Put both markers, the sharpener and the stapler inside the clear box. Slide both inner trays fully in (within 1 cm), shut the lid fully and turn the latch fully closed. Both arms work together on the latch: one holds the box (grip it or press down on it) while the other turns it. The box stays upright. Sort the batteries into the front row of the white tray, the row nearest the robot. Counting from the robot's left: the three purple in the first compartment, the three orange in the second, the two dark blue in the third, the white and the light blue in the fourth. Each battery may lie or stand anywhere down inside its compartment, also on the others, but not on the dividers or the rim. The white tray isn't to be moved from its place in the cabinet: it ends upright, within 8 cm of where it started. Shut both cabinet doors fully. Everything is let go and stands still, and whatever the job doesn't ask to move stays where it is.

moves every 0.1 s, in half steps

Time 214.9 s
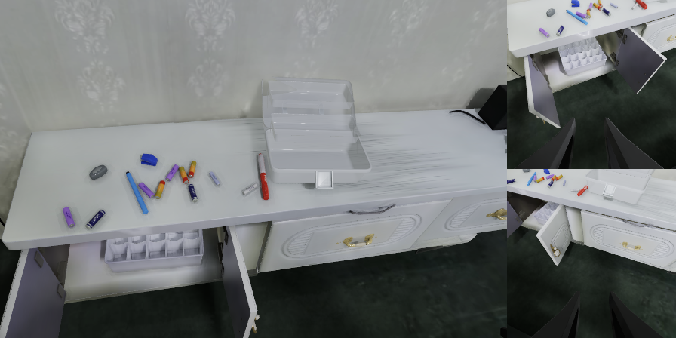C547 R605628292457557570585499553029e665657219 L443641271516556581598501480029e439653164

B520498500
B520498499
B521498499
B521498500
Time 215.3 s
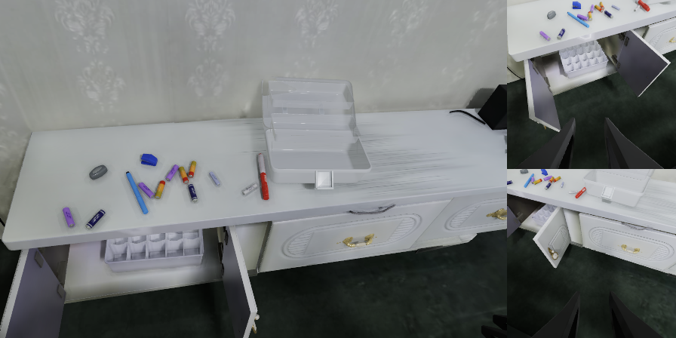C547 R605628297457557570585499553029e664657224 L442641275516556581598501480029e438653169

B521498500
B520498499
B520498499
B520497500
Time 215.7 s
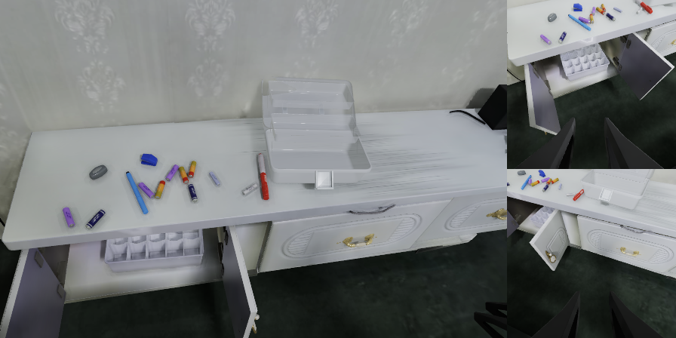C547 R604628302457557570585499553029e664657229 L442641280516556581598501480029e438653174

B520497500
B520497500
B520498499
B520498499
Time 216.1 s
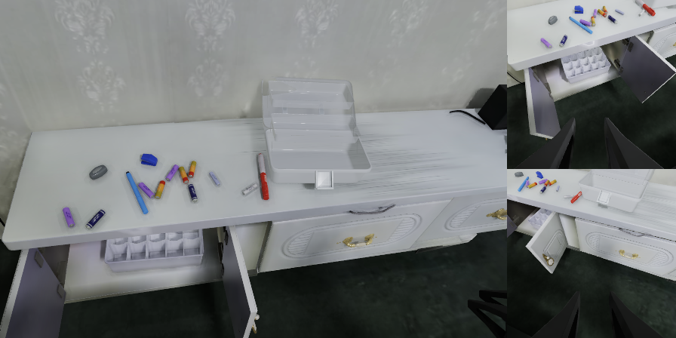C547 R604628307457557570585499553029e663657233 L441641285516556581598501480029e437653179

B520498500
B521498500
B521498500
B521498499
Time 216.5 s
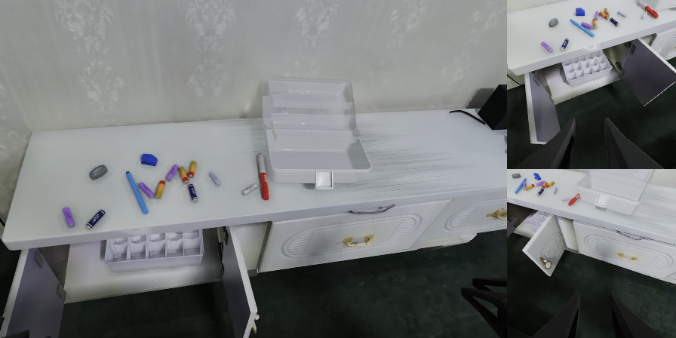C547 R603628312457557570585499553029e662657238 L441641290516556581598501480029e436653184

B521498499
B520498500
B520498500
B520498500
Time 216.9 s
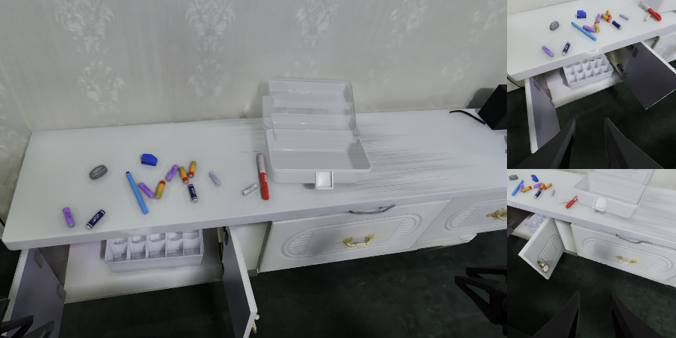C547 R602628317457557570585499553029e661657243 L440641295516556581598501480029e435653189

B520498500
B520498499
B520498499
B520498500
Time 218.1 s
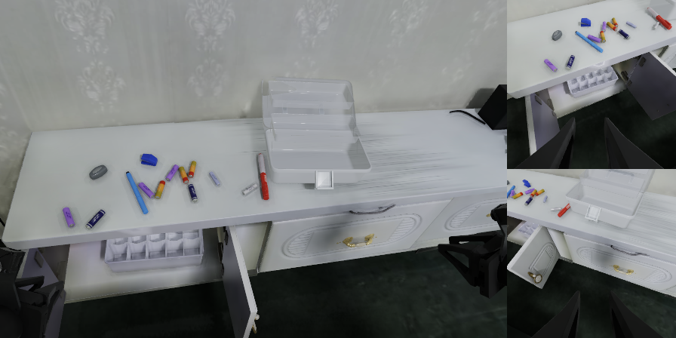C547 R600628331457557570585499553029e660657258 L438641310516556581598501480029e433653204

B520498500
B520498500
B520498500
B520498499
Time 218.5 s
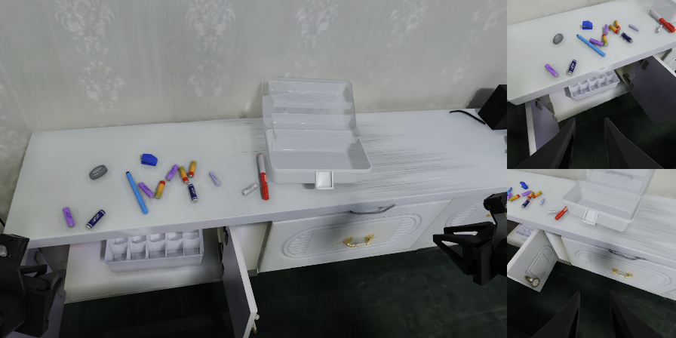C547 R600628336457557570585499553029e659657262 L437641315516556581598501480029e433653209

B520498499
B520498500
B520498500
B521498500
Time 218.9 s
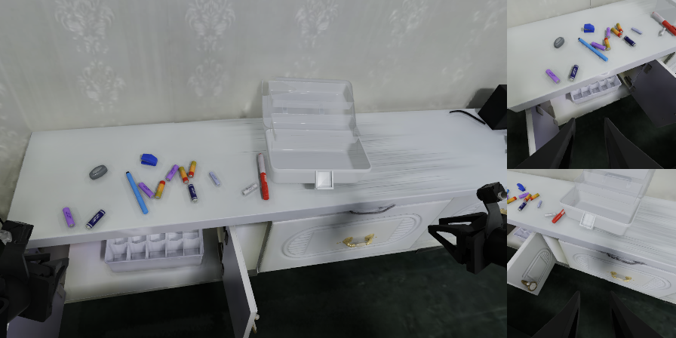C547 R599628341457557570585499553029e658657267 L437641320517556581598501480029e432653214

B521497499
B521497499
B520497499
B520498499
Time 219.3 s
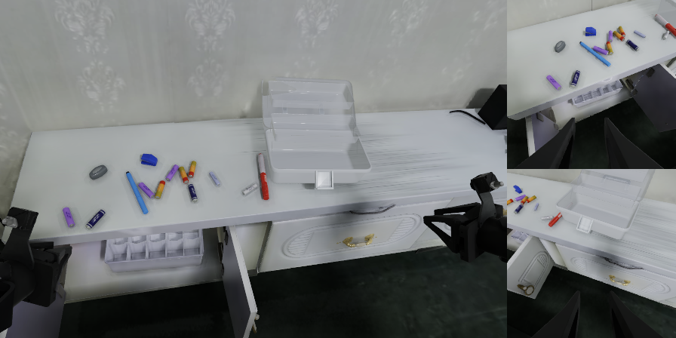C547 R599628346457557570585499552029e658657272 L436641325517556581598501479029e431653219

B520498500
B520498500
B520498500
B520498500
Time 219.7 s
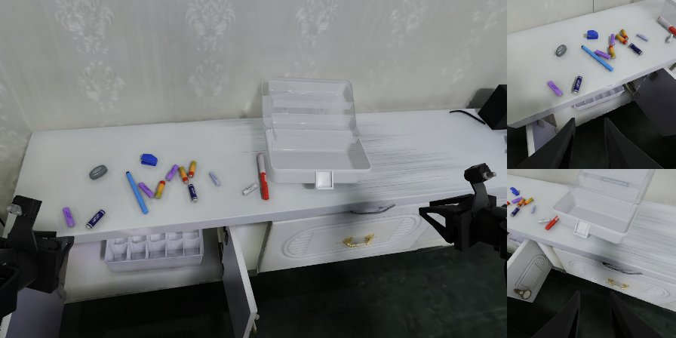C547 R598628351457557570585499552029e657657277 L436641330517556581598501479029e431653224

B520498499
B520498499
B521498500
B521498500
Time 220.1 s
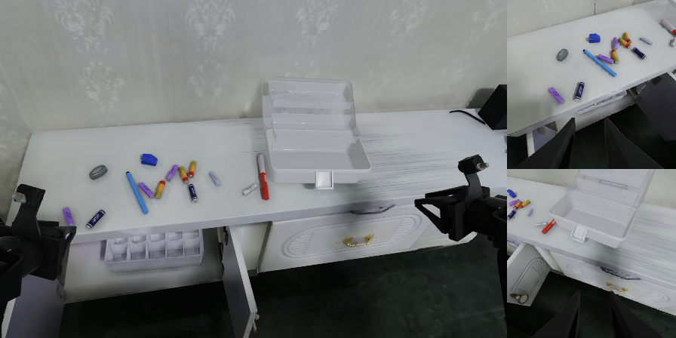C547 R597628355457557570585499552029e656657281 L435641335517556581598501479029e430653229

B521498499
B521498499
B520498500
B520498500
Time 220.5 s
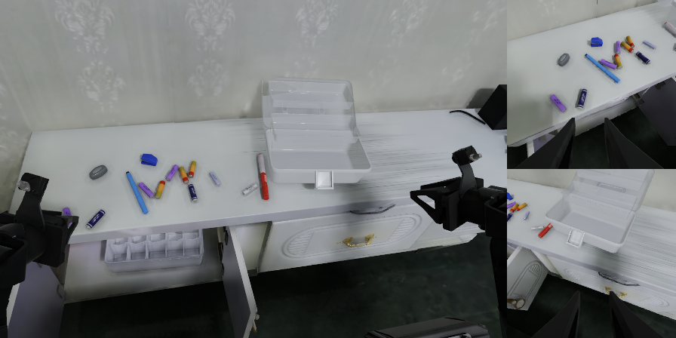C547 R597628360457557570585499552029e656657286 L434641340517556581598501479029e429653234

B520498500
B520497499
B520497499
B520497500
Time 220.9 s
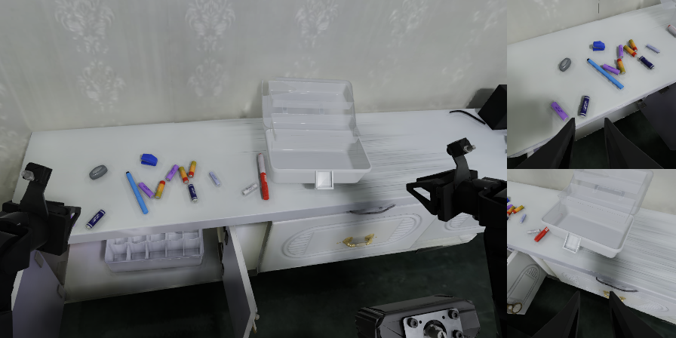C547 R596628365457557570585499552029e655657291 L434641345517556581598501479029e429653239

B520498500
B520498499
B520498499
B521498500
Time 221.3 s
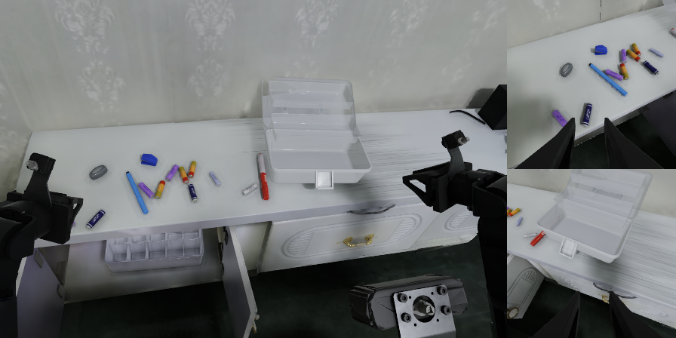C547 R596628370457557570585499552029e654657296 L433641350517556581598501479029e428653243

B521498500
B521498499
B516498499
B510498500
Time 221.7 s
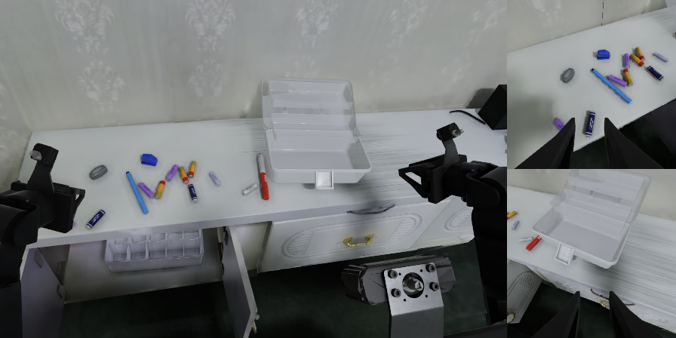C547 R595628375458557570585499552029e654657300 L433641355517556581598501479029e427653248

B505499500
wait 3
B506499500
B511499500
B516499500
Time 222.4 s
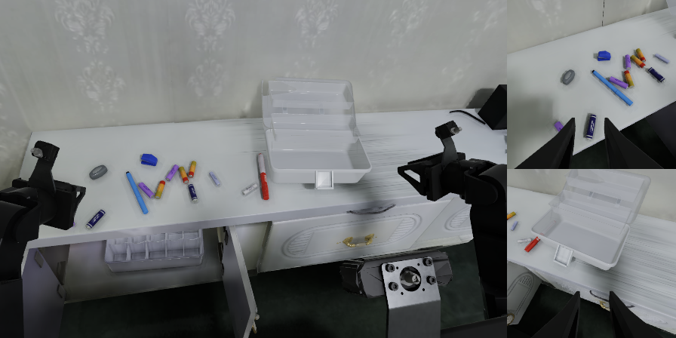C547 R595628376458557570585499552029e654657302 L432641356517556581598501479029e427653250

B519499500
B515499500
B510499500
B505499500
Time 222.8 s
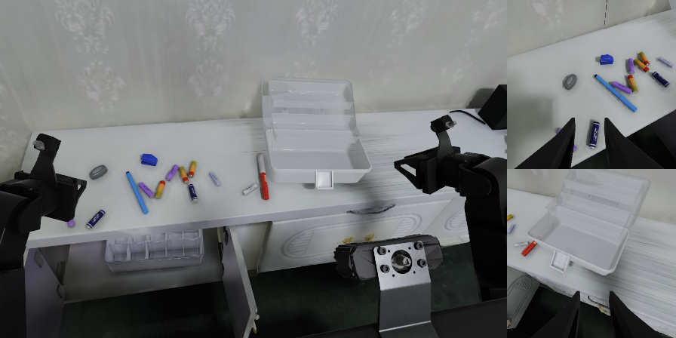C547 R594628380458557570585499552029e653657306 L432641360517556581598501479029e426653253

hold
hold
hold
L508502500495492495506
L518508500488486489506
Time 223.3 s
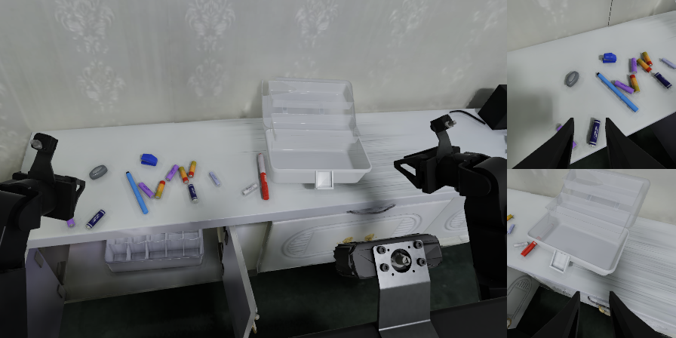C547 R594628380458557570585499552029e653657306 L431642359515559579599497484033e427653254

L540512502482482486500
L552514507479478483500e497494526
L561502511479476481500e488484538
L558506504470474486500
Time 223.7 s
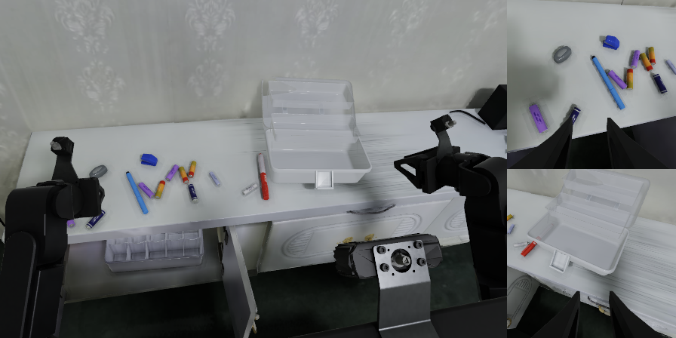C547 R594628380458557570585499552029e653657306 L438648359508573568598482508034e427653260

L560502508473472480492
L571506513476474477492e476458567
L565512509476474479495e445414560
L543508501471478490500
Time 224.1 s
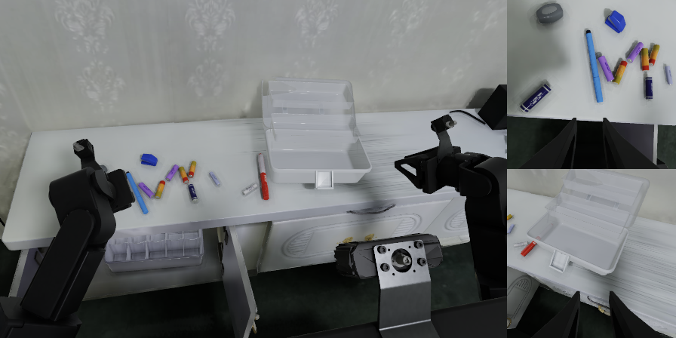C547 R594628380458557570585499552029e653657306 L450652360507584553588469536026e423646272

L533508509477480491500
L540522514482486490500e490454559
L523534517489492494500
L505536526
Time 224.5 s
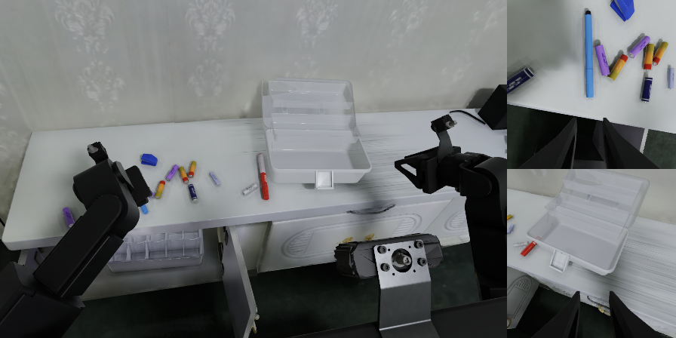C547 R594628380458557570585499552029e653657306 L456656362508588546583469546026e420638281

L498526518e504500511
L501518504495496497500e499492506
L494504501
L487496503
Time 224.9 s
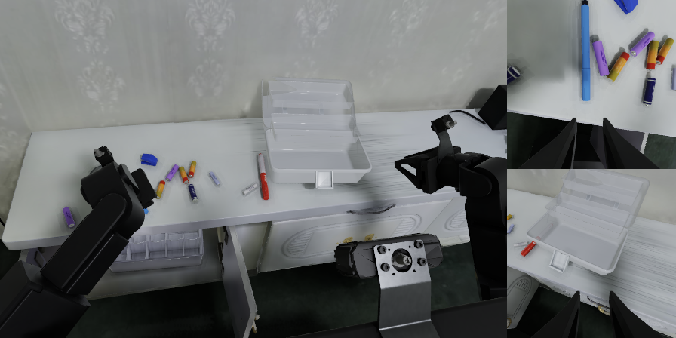C547 R594628380458557570585499552029e653657306 L458660363510589544582468547026e421639282

L487492505
L487494505
L491494506
L495496503
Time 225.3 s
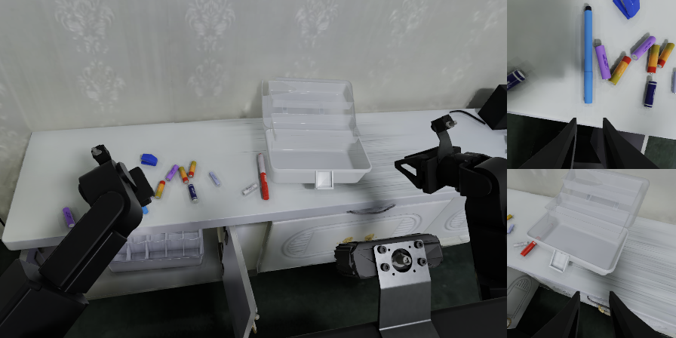C547 R594628380458557570585499552029e653657306 L457660363509589544582468548026e421639282

hold
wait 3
L500520510
L502542521
L506552520
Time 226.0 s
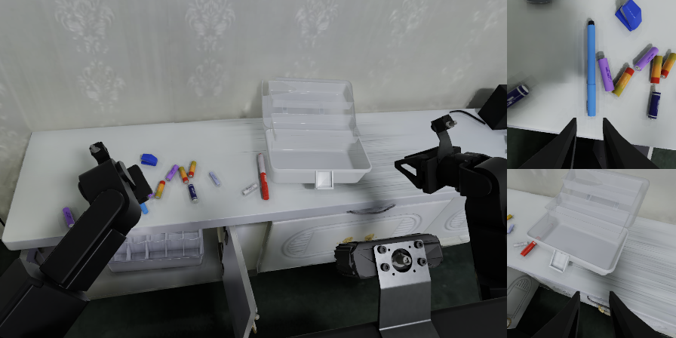C547 R594628380458557570585499552029e653657306 L455662367506588546583470548026e421639283

L514556511495500495500e509508506
L511538506e497492504
L500522498
L496506507
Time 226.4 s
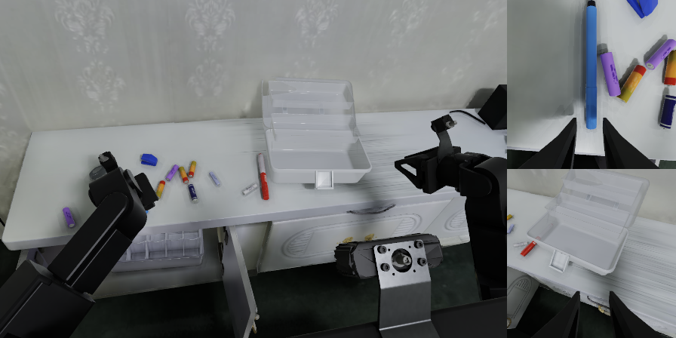C547 R594628380458557570585499552029e653657306 L457669368507589545582469548026e422640283

L502512509
L507516507
L509518506e501498504
L515520505e503498507
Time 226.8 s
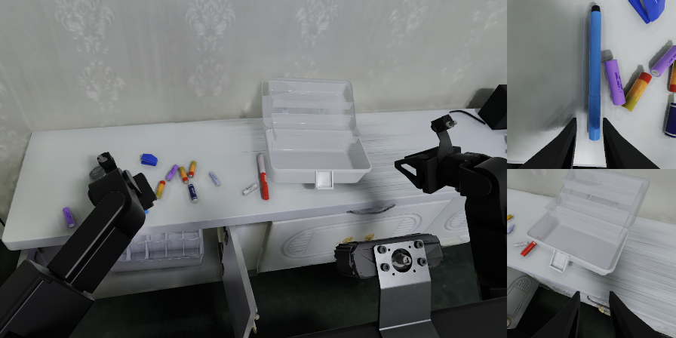C547 R594628380458557570585499552029e653657306 L456671370507589545582469548026e423640284

L509516504
L508510502
L508510500
L508510500
L508510500
L508510500
L508510500
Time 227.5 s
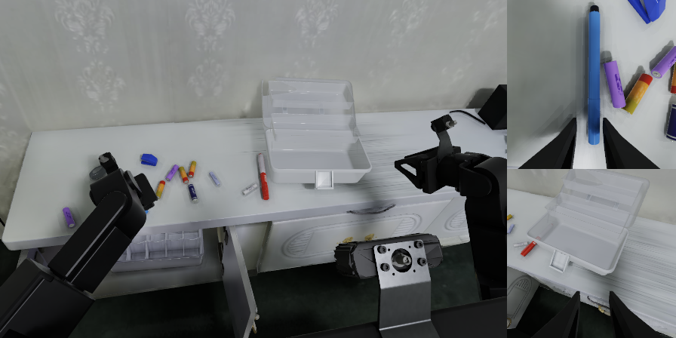C547 R594628380458557570585499552029e653657306 L456672371507589545582469548026e422640284

L509510498
L506506499
L506506499
L506506499
L504506499
L504506499
L504506499
L504506499
L506506499
L504506499
L504506499
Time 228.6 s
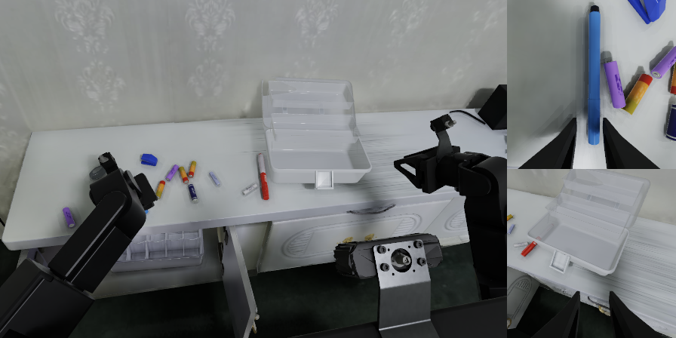C547 R594628380458557570585499552029e653657306 L456672371507589545582469548026e423640284

L504506499498500500474
L504506499498500500474
L509502498500502498488
L509500498500502498490
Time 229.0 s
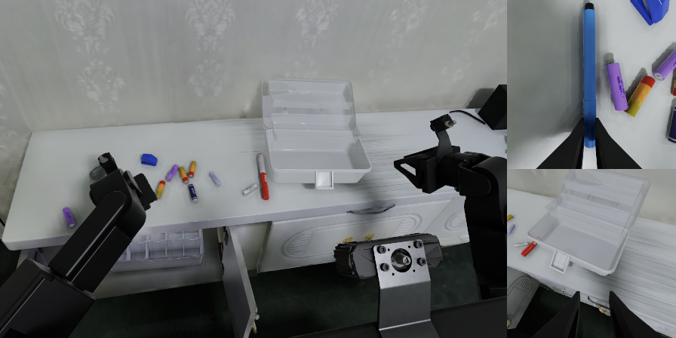C547 R594628380458557570585499552029e653657306 L455672371506589545582469549010e423640284

L509502498498502498490
L505500497498502500490
L504474493
L502446490
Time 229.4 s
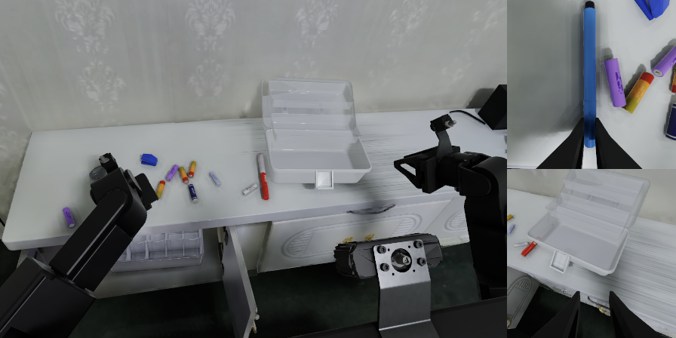C547 R594628380458557570585499552029e653657306 L457672370509590542581469550010e422639285

L505422497503508505490
L504402509510514510490
L514418519513522515490
L528448522513532517490e485444525
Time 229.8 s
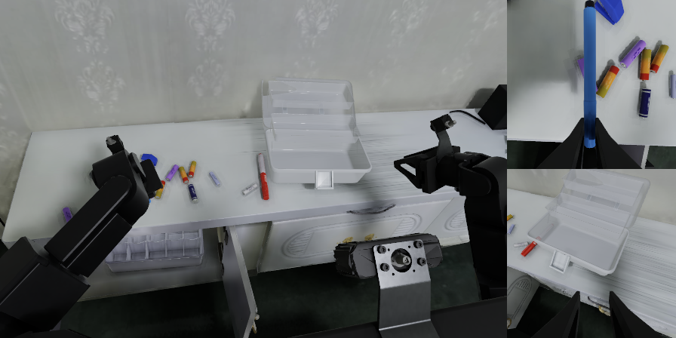C547 R594628380458557570585499552029e653657306 L461661371510590543588472538010e420632290

L543468521510540519490e490446529
L542462525512544523490
L544458532514546523490
L550464533512548523490
